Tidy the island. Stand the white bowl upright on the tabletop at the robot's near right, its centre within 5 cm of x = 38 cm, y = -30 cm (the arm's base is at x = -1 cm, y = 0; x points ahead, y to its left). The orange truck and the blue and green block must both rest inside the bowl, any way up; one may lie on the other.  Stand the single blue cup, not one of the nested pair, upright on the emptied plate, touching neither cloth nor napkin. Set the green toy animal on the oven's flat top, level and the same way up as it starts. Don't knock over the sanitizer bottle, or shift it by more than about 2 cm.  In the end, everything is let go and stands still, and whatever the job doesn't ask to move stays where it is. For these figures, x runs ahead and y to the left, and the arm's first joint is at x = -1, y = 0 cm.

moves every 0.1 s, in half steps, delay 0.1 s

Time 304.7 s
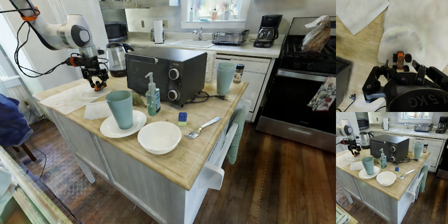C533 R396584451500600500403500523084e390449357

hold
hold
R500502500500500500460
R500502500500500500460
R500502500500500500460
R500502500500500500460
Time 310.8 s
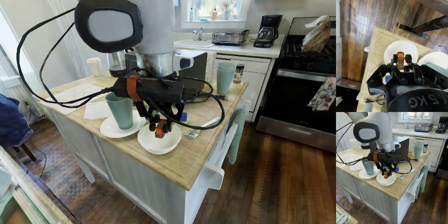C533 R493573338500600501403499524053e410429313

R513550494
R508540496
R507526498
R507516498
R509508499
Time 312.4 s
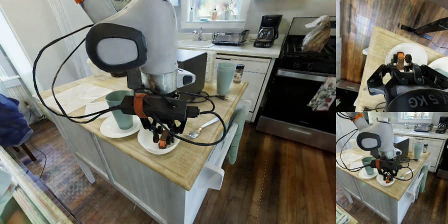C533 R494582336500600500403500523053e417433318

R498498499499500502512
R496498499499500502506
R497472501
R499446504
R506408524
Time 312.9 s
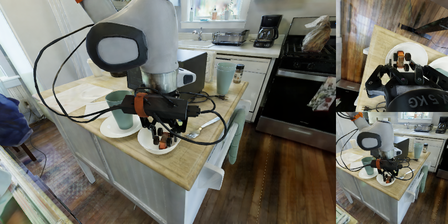C533 R495581337501600500403501523065e416433318

R511376540
R528372576
R542382602499500502500
R559428615497498501500
R572472618493494502500
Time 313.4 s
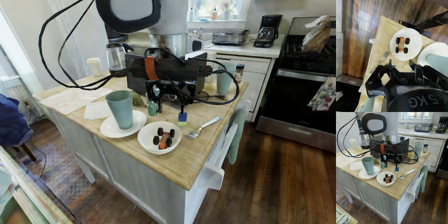C533 R502563349501600503402500521065e411430315

R560526592492496504500
R547566570490498503500
R528566540492502504500
R517548519494502504500
R512522509
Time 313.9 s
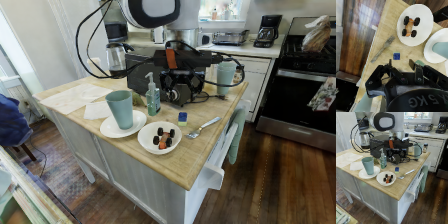C533 R510565364500600501401500516065e417435324

R509502505
R505496504
R502496501
hold
R497500497
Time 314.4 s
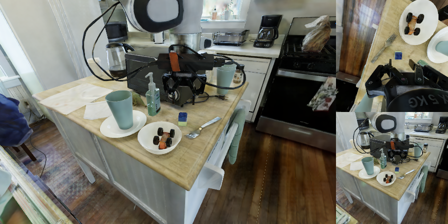C533 R511567365500600501401500517065e419437326

R497502497
R496500499
hold
hold
hold
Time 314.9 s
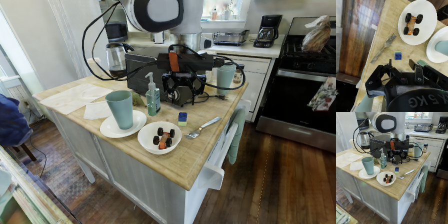C533 R511567365499600500402499518065e419437326

hold
R505524504498500499495
R510548508498500499495
R509568510499498497500
R511582510499496497500
R509578510501494496500
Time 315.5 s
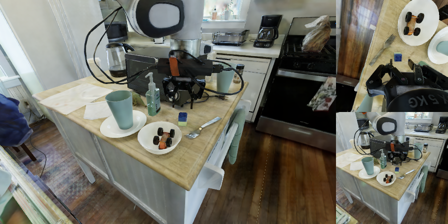C533 R511572365498600499402498518060e421439328

R508570507502494494500
R507554505504494495500
R504542501504494495500
R506526502506494496500
R508514503506494496500
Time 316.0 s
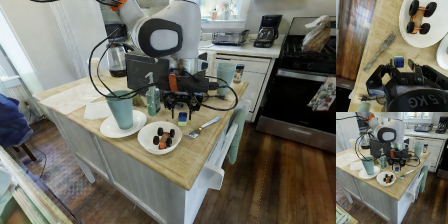C533 R510583365498600497402498519060e425444332

R507506505506494496500
R507504505504494495500
R507504505504494495500
R506504506504494495500
R505504504504494495500
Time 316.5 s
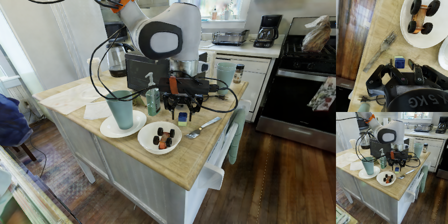C533 R510583365498600498402498518060e426445332

R502504501
R497504497
R495502496
R494500498
R496498499
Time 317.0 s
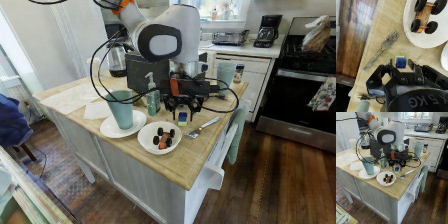C533 R511584365500600500401500515060e426445332

R498496499
R498496499
R498496499
R498496499
R498496499500502500460
R498498499500502500460
R498498499500502500460
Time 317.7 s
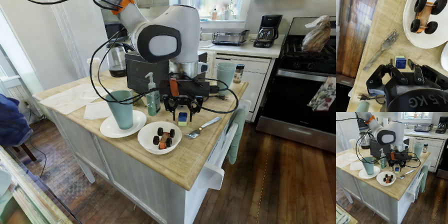C533 R511584365500600500401500516053e426445332

R498498499500500500460
R498498499500500500461
R498500499500500500468
R494474498500516500468
R492446497500530500468
